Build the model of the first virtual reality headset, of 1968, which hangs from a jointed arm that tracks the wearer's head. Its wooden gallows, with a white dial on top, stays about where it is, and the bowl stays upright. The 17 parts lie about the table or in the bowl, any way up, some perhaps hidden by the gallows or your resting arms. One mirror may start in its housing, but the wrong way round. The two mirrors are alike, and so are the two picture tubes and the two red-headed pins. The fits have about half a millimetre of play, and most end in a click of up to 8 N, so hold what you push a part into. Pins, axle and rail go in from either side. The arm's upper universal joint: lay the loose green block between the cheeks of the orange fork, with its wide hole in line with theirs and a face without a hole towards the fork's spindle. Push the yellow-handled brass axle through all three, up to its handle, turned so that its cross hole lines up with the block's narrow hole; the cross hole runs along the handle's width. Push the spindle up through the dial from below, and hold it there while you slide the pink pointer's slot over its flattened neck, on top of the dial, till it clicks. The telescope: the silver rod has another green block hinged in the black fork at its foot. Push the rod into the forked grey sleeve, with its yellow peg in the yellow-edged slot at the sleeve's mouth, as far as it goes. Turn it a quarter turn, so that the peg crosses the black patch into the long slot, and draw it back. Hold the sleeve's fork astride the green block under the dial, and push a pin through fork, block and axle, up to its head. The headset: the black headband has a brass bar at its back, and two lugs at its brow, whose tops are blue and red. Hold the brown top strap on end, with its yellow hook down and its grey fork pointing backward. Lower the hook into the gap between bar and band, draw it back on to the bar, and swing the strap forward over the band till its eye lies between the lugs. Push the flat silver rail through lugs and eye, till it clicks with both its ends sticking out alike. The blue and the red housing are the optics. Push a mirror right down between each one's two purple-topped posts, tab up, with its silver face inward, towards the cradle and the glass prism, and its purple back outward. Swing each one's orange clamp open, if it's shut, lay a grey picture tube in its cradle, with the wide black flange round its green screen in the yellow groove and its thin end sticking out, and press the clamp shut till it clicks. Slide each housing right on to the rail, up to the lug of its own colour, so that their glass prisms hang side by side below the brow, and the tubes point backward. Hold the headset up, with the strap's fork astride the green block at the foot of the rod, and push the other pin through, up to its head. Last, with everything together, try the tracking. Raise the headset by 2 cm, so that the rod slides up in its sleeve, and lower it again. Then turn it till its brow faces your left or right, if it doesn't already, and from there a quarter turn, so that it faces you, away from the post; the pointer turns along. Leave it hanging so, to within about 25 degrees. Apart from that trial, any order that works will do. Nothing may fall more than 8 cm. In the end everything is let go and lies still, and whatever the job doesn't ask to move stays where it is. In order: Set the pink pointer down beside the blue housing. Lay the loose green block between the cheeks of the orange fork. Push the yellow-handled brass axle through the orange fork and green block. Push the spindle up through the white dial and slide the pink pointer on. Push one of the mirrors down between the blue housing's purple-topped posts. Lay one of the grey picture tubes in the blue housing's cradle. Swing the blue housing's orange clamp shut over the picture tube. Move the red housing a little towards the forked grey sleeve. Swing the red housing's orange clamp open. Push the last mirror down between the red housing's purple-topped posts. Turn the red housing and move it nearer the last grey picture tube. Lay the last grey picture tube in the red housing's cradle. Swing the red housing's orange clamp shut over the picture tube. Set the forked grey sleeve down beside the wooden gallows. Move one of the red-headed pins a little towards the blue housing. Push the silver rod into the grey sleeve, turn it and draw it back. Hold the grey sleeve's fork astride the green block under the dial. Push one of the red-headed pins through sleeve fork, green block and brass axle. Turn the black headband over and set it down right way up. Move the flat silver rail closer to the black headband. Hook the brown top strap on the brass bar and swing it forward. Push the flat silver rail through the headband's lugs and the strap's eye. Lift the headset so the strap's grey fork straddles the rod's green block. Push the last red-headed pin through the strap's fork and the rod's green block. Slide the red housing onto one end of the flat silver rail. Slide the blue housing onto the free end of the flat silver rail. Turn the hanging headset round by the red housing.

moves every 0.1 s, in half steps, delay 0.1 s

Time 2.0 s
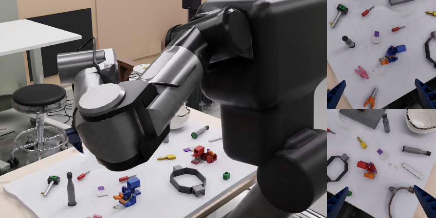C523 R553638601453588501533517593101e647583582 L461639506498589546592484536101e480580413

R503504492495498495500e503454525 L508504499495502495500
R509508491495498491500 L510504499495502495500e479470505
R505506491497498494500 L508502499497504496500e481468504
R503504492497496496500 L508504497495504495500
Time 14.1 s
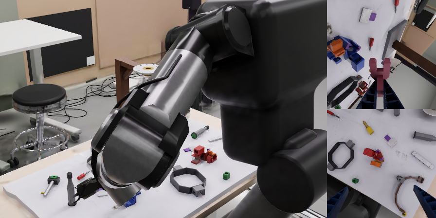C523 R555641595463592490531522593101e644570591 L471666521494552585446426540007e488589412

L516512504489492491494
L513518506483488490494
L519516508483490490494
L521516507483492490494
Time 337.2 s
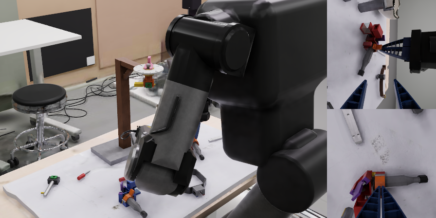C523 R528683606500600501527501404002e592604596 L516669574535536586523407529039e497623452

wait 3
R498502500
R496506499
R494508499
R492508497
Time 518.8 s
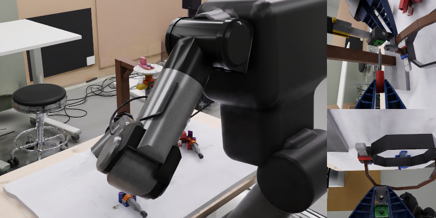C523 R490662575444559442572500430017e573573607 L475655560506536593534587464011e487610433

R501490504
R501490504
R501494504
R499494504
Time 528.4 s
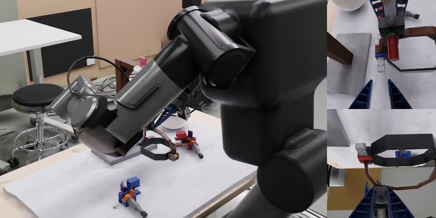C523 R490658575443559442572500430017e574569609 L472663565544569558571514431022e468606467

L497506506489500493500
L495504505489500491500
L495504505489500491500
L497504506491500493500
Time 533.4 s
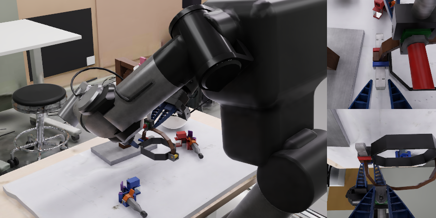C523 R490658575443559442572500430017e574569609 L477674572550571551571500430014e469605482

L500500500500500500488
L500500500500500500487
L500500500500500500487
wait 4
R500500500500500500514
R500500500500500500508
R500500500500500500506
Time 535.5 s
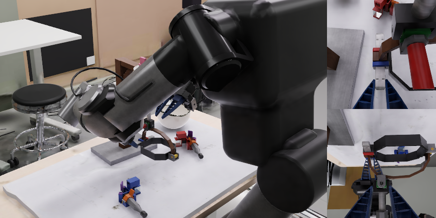C523 R496652582443559442571500430025e580564611 L477674572550571551571500430014e469605482

R496498499500500502500e502502500
R485496504499504506500e504508501
R470492510500512512500e510512501
R457490521504518519500e514518502
R452488530503522521500e520522501
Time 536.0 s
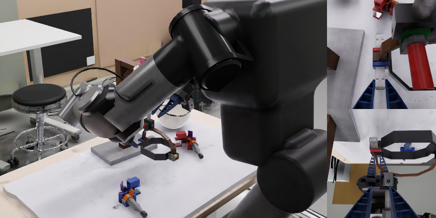C523 R490650584435555447566507426025e581566611 L477674572550571551571500430014e469605482

R452490544506528519500e524528501
R454494559508534517500e530530500
R463500572508538515500e534532498
R478508580509540509500e537534497
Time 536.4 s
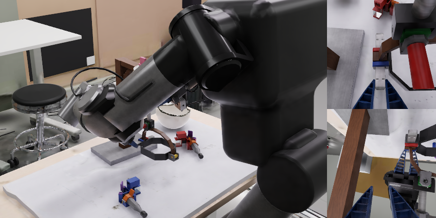C523 R480649595418548467546520414025e586572611 L477674572550571551571500430014e469605482

R495520588510542501500e541532497
R513528590509542493500e543532495
R533540585508538485500e547530492
R553548575505534480500e547528492
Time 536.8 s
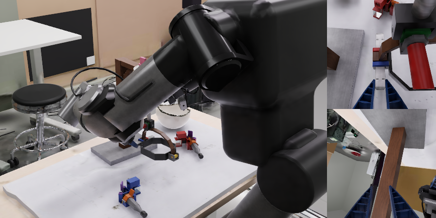C523 R482655613415553496521526406025e594578610 L477674572550571551571500430014e469605482

R569554563501528476500e548526490
R579558544500522472500e550524488
R591560528492516467500e554526485
R596554508488510470500e552520485
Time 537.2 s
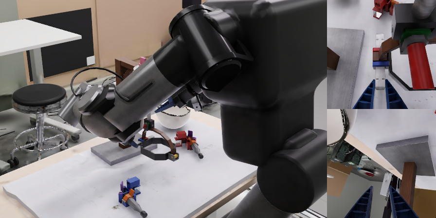C523 R497666623428569508512524404025e603582608 L477674572550571551571500430014e469605482

R588540493487504474500e546512486
R583534480485498476500e542510487
R574522473484496480500e538508487
R564512470486494484500e536506488
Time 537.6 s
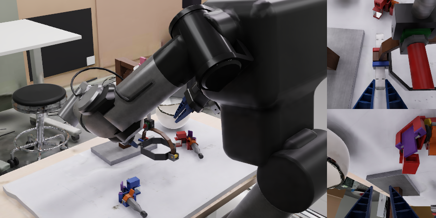C523 R513674619441581500516511402025e611585605 L477674572550571551571500430014e469605482

R552506468485492488500e530504490
R542502473487492492500e523502491
R531500482493494495500e519500494
R519498490e513498496
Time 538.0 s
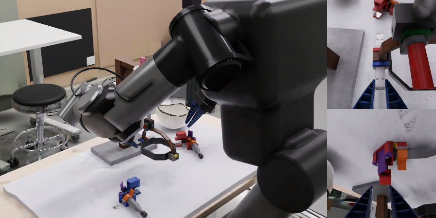C523 R522674613447584489523502403025e616586603 L477674572550571551571500430014e469605482

R508498497e506498499
R504500501
hold
hold
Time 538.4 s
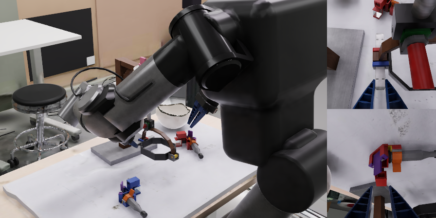C523 R523674612447584489523502403025e617586603 L477674572550571551571500430014e469605482

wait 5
R494506499498498500515
R490514499500498500515
R486514496500498502509
R489514495
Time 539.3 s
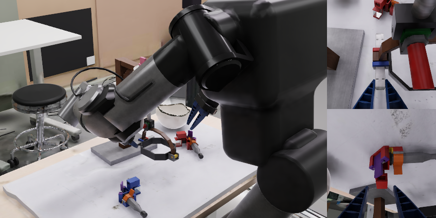C523 R522676613447584489524502403039e616587603 L477674572550571551571500430014e469605482

R488514496
R488512496
R490510497
R490510497
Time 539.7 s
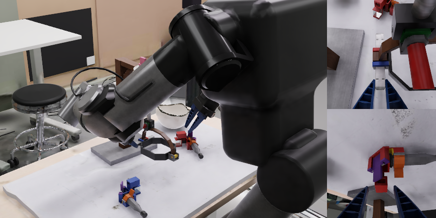C523 R521679612447584488524501403039e614589602 L477674572550571551571500430014e469605482

R490510497
R490508497
R492508497
R492508497
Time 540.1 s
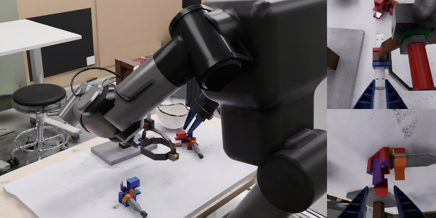C523 R519681612447584488524501403039e612591602 L477674572550571551571500430014e469605482

R492508497502498500500
R492508497
R492508497
R492508497
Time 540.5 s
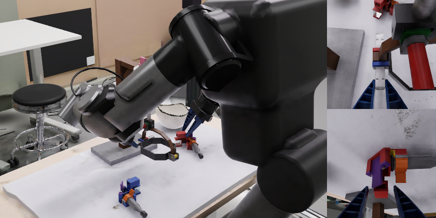C523 R518682611447584488525502403039e611592602 L477674572550571551571500430014e469605482

R492508497
R492508497
R492508497
R494504499500498500461
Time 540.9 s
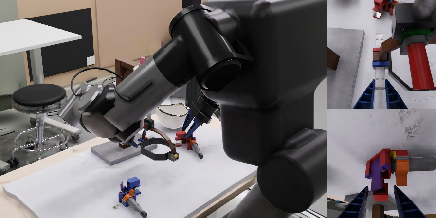C523 R517684611447584488525502403039e610593601 L477674572550571551571500430014e469605482

R496500499500498500461
R498500498500500500475
R498500498500500502479
R498500498500500502479
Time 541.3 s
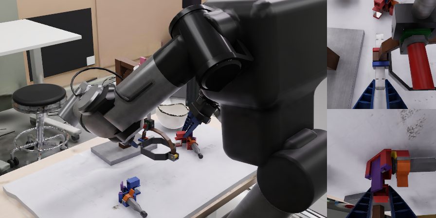C523 R517684611447584488525503403022e610593601 L477674572550571551571500430014e469605482

R500500500498500500479
hold
hold
hold
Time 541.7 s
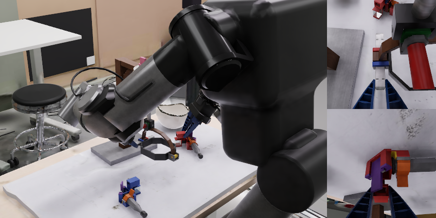C523 R517684611447584488525502403022e610593601 L477674572550571551571500430014e469605482

hold
R506470501498502502490
R514440502496504501490
R507442507487514506490
R499460504478524511490
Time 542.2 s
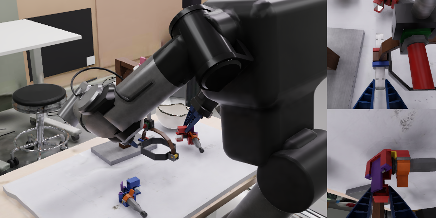C523 R518675611445582486521497402022e614590602 L477674572550571551571500430014e469605482

R498476500474528513490
R498480502476528511490
R496482503476528511490
R496480503474526511490
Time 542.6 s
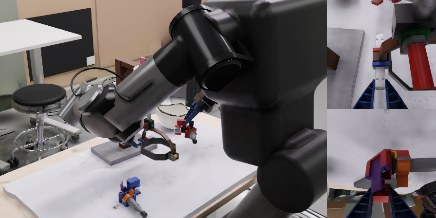C523 R517671611435574484502481402022e618590600 L477674572550571551571500430014e469605482

R496480503472528511490
R496480503474528513490
R496480501474526513490
R496482503472526511490
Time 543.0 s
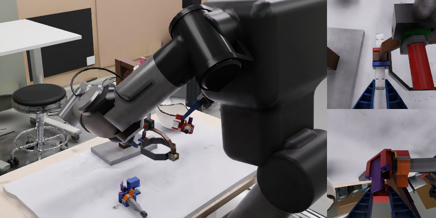C523 R516667612426565484486462409022e622592598 L477674572550571551571500430014e469605482

R495480505472526511490
R497480508472528511490
R497482508472528511490
R497482506472526511490
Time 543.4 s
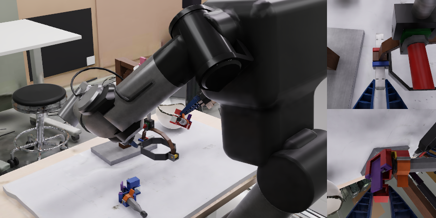C523 R515663613419558487474445421022e625594595 L477674572550571551571500430014e469605482

R497482506472524511490
R497482508471526508490
R497482508471526508490
R499482508472524511490
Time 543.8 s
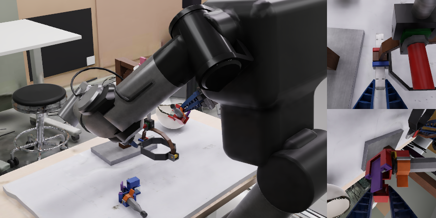C523 R515660614414550491465428440022e628596591 L477674572550571551571500430014e469605482

R499484510472524511490
R499484510471526508490
R499484510471526508490
R501486508470524510490
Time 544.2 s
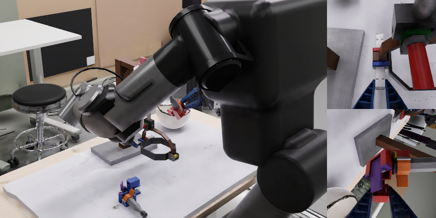C523 R514656617409542499461415466022e630598588 L477674572550571551571500430014e469605482

R501486510470524510490
R500486512471524508490
R501488510471524508490
R501490510471524508490
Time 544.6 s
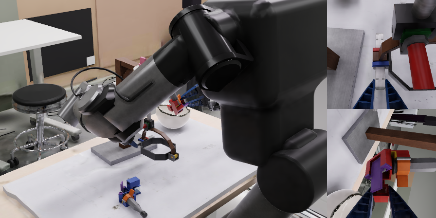C523 R514654619407537506463407492022e632599585 L477674572550571551571500430014e469605482

R501490510471522508490
R501488510471522508490
R501490510471524508490
R501492508471524508490
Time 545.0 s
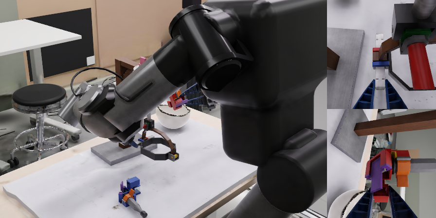C523 R515652621407534514468406515022e633600583 L477674572550571551571500430014e469605482

R499496504483514506490
R499496506483512506490
R501494510475518507490
R501494506481514506490
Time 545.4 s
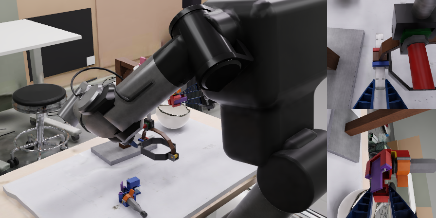C523 R515652623408533520475409534022e634601582 L477674572550571551571500430014e469605482

R499496504481514506490
R501498508473520507490
R501498506471522508490
R501500504471522508490
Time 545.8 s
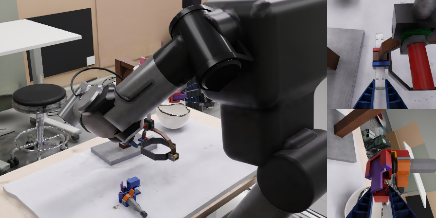C523 R515651625410532528487417554022e634601581 L477674572550571551571500430014e469605482

R501500504469522508490
R499500506469522508490
R499502504469522508490
R500502502469522508490
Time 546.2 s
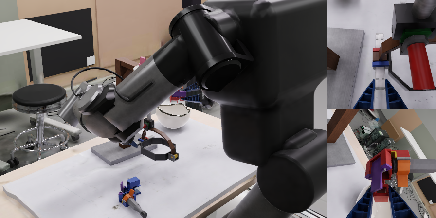C523 R516652627413535535502431573022e634602579 L477674572550571551571500430014e469605482

R500502502469520508490
R500504502469520506490
R498502500483512504490
R495496495
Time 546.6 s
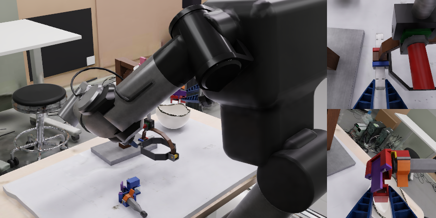C523 R517653628417538540514446583022e634603579 L477674572550571551571500430014e469605482

R496498498
hold
hold
R500500502488510502490
R499504504475520505490
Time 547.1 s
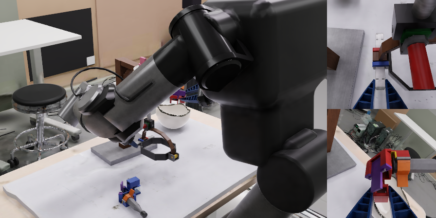C523 R517653628418539541518450585022e633604579 L477674572550571551571500430014e469605482

R498504502469522508490
R496502501469522508490
R496504501471522508490
R494504499471522508490
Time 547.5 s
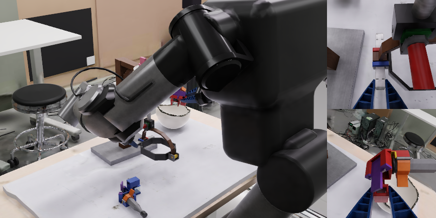C523 R517655628423545545534471589022e632606578 L477674572550571551571500430014e469605482

R496508499469522506490
R496504499469522506490
R494504497471522506490
R492506497471522506490
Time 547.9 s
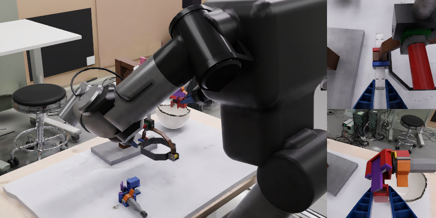C523 R517657628429553546550493586022e628609577 L477674572550571551571500430014e469605482

R493508495469522506490
R493506495469524506490
R493508493471524506490
R491508493471522506490
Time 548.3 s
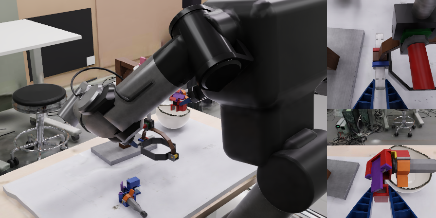C523 R516660627434560545563511577022e625612576 L477674572550571551571500430014e469605482

R491510491469522506490
R491508493469522504490
R491510491469522504490
R491510491469522504490
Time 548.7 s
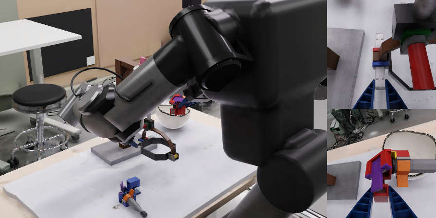C523 R515663625439568541574529561022e619615575 L477674572550571551571500430014e469605482

R490512487469524502490
R488510486469524502490
R486508484467522504490
R488508486469522502490
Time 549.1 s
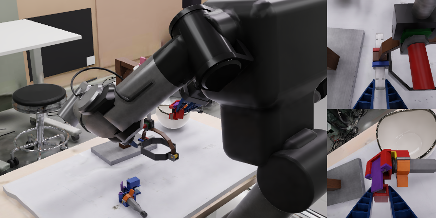C523 R514666621445577533582543537022e612618574 L477674572550571551571500430014e469605482

R488508484470522500490
R484510480467522502490
R486510482467522502490
R486510480468522500490
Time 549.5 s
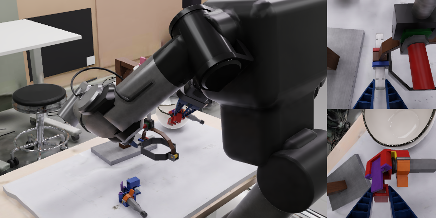C523 R512669618449583525586548515022e605619574 L477674572550571551571500430014e469605482

R484508480470522498490
R483506478470522498490
R483506478468520498490
R483506478468520498490
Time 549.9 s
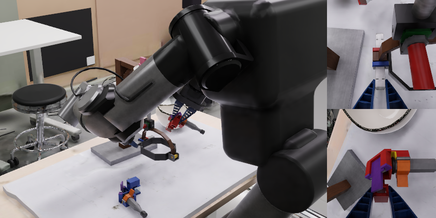C523 R510671613454588513588547490022e598620574 L477674572550571551571500430014e469605482

R481504477468520498490
R481504473468520498490
R488502484480512497490
R488502484480512497490
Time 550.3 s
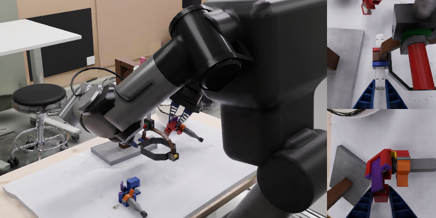C523 R507673608457590499585540467022e590619575 L477674572550571551571500430014e469605482

R485502478472516496490
R486500482480510497490e486490518
R486498484480510497490e487488521
R488502480476514495490
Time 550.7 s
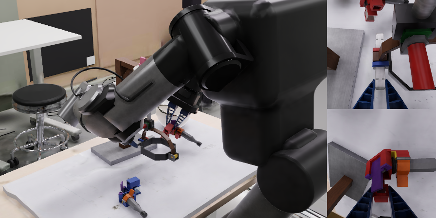C523 R505673605459590489583533454022e586618576 L477674572550571551571500430014e469605482

R488500484480510495490
R486498484482510496490
R486498482478512495490
R487498478478510495490e487484521
